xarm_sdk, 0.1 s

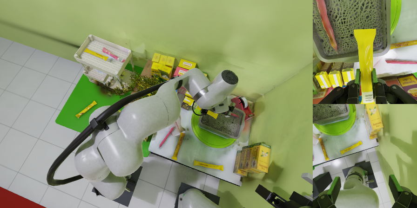R 149 -369 506, 25 -7 -97, -26 -96 0, 91. L 487 -123 243, -4 1 -100, -98 17 4, 23. Camera 107 26 1134, 33 12 -93, 34 -94 0
right.set_servo_cartesian([149.2, -368.7, 506.4, 179.9, -15.2, -15.2])
right.set_gripper_position(850)
left.set_servo_cartesian([487.3, -122.8, 243.4, 177.8, 0.4, -99.9])
left.set_gripper_position(220)

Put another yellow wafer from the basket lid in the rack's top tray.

right.set_servo_cartesian([149.3, -368.6, 506.5, 179.9, -15.1, -15.2])
left.set_servo_cartesian([492.4, -75.2, 252.3, 178.1, -0.1, -99.9])
left.set_gripper_position(214)
